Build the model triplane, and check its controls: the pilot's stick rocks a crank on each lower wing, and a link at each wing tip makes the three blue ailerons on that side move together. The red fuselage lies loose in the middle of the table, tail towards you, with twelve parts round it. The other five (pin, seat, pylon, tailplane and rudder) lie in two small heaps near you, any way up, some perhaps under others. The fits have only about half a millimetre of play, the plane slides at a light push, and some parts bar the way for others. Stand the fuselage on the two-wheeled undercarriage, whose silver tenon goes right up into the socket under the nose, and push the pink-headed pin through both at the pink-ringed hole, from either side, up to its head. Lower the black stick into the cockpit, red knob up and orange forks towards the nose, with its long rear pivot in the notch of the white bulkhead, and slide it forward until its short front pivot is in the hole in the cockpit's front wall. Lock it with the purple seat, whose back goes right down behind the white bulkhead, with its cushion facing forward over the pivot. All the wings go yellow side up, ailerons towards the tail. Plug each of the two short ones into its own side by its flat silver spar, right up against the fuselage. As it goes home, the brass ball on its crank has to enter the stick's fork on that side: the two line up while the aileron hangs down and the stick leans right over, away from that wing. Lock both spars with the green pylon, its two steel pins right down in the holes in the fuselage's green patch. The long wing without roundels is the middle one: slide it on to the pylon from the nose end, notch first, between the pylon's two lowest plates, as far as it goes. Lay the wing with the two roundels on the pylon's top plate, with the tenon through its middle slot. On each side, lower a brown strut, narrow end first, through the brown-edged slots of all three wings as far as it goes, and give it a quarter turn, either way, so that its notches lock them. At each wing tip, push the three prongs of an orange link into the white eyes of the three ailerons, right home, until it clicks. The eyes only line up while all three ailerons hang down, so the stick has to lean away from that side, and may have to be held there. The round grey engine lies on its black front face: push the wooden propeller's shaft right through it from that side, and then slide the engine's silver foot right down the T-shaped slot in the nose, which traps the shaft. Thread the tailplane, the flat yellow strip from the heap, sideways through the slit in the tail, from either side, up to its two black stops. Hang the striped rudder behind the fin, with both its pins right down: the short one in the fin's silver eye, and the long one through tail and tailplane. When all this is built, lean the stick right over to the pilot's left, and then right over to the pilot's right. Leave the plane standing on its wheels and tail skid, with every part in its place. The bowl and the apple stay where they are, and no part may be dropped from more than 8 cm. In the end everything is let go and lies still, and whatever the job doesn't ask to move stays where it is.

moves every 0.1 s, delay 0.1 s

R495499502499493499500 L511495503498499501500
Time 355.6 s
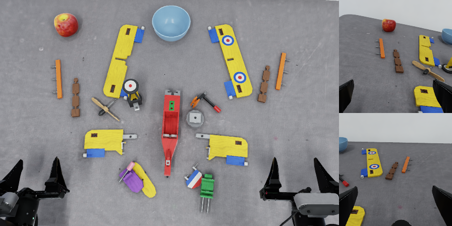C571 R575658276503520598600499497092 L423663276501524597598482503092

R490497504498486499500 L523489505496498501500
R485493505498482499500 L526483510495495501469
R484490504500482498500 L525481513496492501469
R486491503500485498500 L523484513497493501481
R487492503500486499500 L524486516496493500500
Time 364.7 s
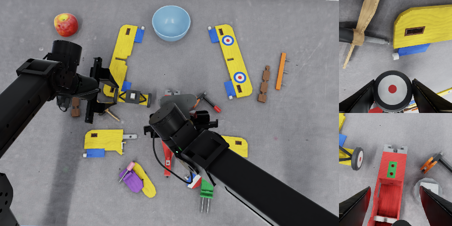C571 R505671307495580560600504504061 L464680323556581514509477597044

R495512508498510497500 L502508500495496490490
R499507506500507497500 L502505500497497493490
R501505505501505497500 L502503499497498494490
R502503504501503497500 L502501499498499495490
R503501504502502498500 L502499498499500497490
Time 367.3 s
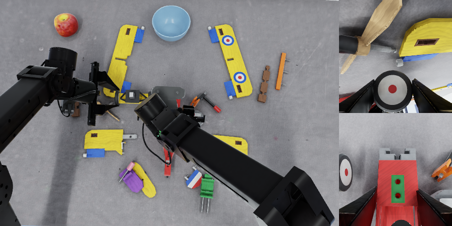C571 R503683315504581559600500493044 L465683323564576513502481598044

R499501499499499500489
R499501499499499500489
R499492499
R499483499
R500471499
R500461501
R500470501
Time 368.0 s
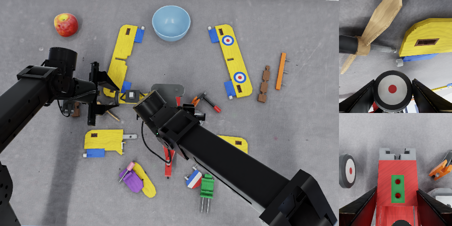C571 R503676315504582557600499495044 L465683323564576513502481598044

R501486500
R502496500
R501496501
R501496502
R501496502
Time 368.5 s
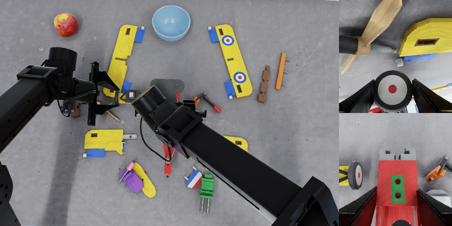C571 R503674315504582557600499495044 L465683323564576513502481598044

R501496502
R501496501
R501496501
R501497501
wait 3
R499490500501500500490 L502497512
R499481499 L505493524
R498474498503499500490 L508490530
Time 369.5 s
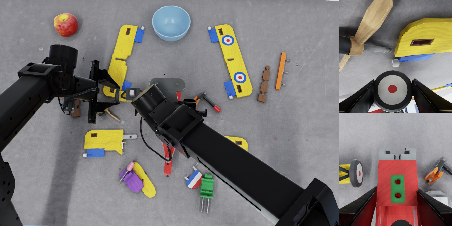C571 R503670315504581558600500494044 L465682327564576513502481598044

R498474497503499500490 L510490530
R498473496504499499490 L514492529
R497471495505499499490 L517493529
R498478496504499499490 L514495519
R495486495508498499490 L520499509
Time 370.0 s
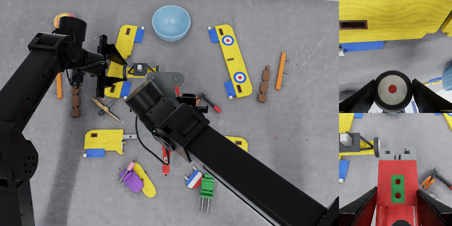C571 R501656314502576565600501495044 L472677342565575514502480598044

R493492493511498499490 L528502506
R490509494513498499490 L530506494
R490525496512498500490 L526510481
R494524499508499500490 L514507486
R495509502504499501490 L509503489502499500490
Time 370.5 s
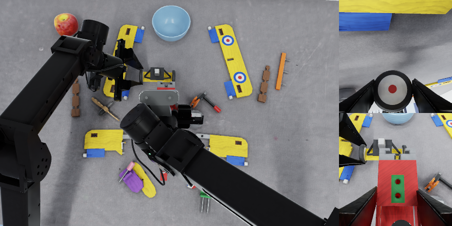C571 R499662310502566575600499498044 L483681337564576511503484599044

R497500504503500501490 L506505485
R499501502 L507506482
R500502501 L507505484
R499503500 L506504485
R499503500 L505504487
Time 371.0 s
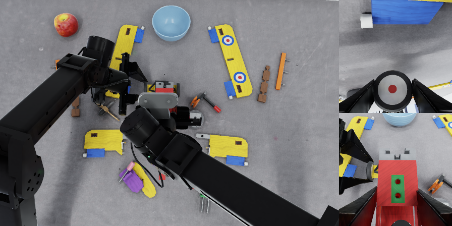C571 R498661311501564577600501498044 L485683328564576511502484599044

R499503500 L504503492
R500502500 L503503495
L503503495
L503503495
L503502496
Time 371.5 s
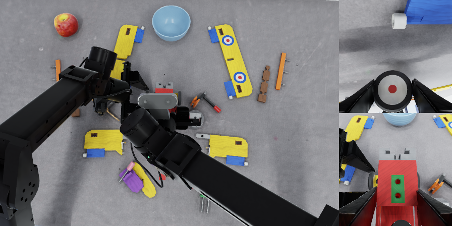C571 R498661311501564577600500498044 L486685323564576511502483599044

L502503499
L501505500
L502507499
L502505500
L502502501
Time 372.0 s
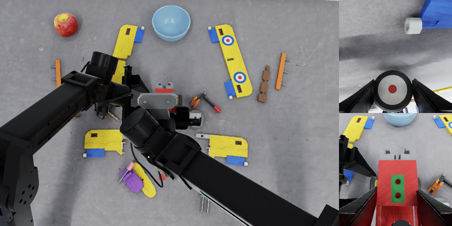C571 R498661311501564577600500498044 L487688322564576512502483599044

hold
hold
hold
hold
hold
hold
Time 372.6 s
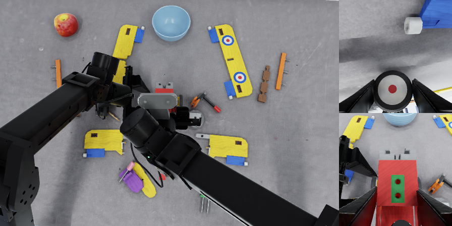C571 R498661311501564577600500498044 L487688322564576512502482598044

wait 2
R500503500
R500506501
R500508501
R500507502
R500505502
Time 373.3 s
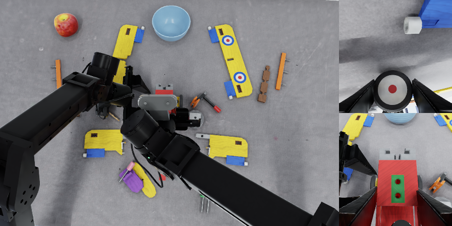C571 R498664311502564577600500498044 L487688322564576513502482598044

R500502501
hold
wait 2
R500501500
R500503501
R500503501
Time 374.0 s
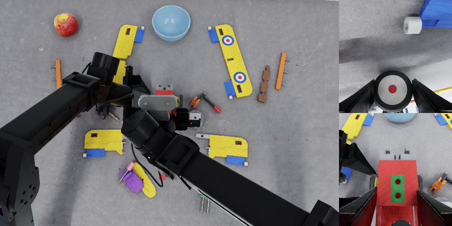C571 R498665312501564577600500498044 L487688322564576513502482598044

R499503500
R499503500
R499503500
R500503500
R500503500
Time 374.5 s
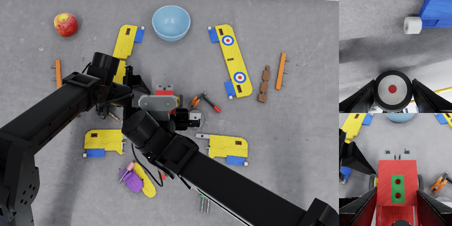C571 R498666312502564577600500498044 L487688322564576513502482598044

R500503500
R499503500
R499503500
R500502500
hold
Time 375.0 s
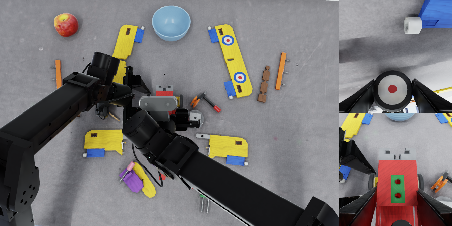C571 R498667312502564577600500498044 L487688322564576513502482598044

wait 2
R499504500499500500490
R499507501
R500508501
R499508501
R499506501
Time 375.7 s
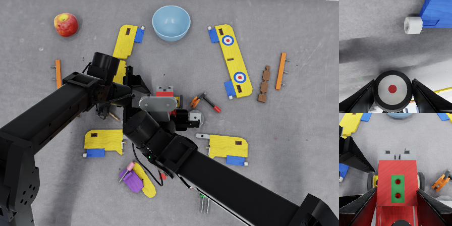C571 R498670312502564577600500498044 L487688322564576513502482598044

R500507501
R500507501
R499505501
R499502500
R500501500
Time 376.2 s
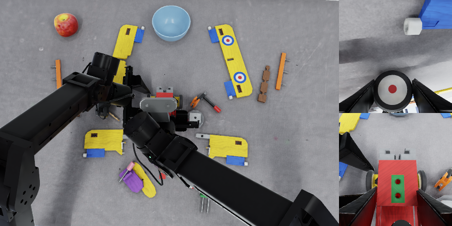C571 R498672313502564577600500498044 L487688322564576513502482598044

R500500500
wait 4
R500500500500500500514
R500500500500500500514
R500500500500500500510
hold
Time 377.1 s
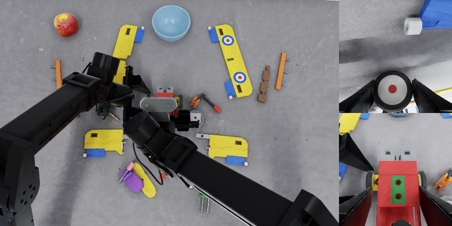C571 R498671313502564577600500498056 L487688322564576513502482598044

R500495493
R499490486
R499485481500497499500
R499484480500495497500
R498486483500490493500
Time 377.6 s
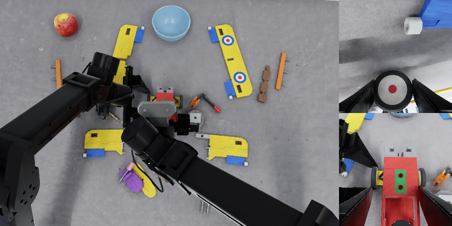C571 R497667308499564577600499501056 L487688322564576513502482598044

R497489485500486491500
R495492487499482489500
R493492488499479488500
R491493487499476486500
R490494485500474485500
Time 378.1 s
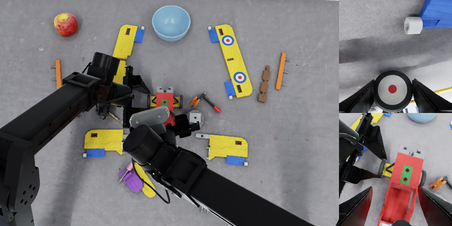C571 R495662302489565575594483529056 L487688322564576513502482598044

R489496483500471484500
R488497483499468483500
R487499482499466481500
R488501481499465480500
R488502481500465481471
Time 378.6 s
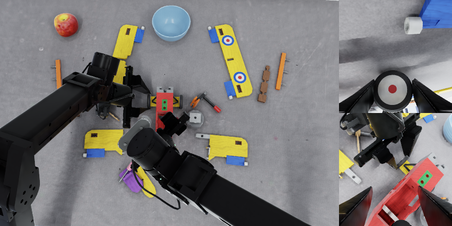C571 R490661295474572564562461569056 L487688322564576513502482598044

R488503481500466482471
R489504481499467483484
R489505482499468483500
R489508482499469483500
R490509482499471484500
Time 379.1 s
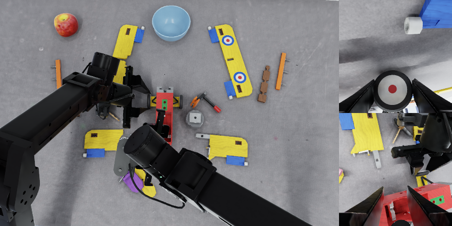C571 R485663288467581549509451587029 L487688322564576513502482598044

R491509482498473485500
R492510483498474486500
R493511484498476487500
R494511484498478488500
R494511484498479489500
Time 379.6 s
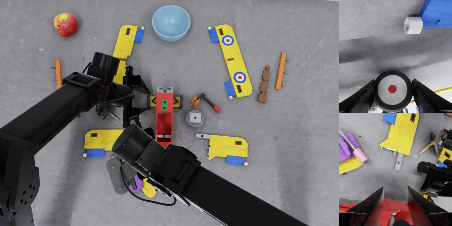C571 R482666283470588536466455583029 L487688322564576513502482598044

R494512485498479490500
R494513485497480490500
R494513485497480489500
R494515485497480489500
R495516485498480489500
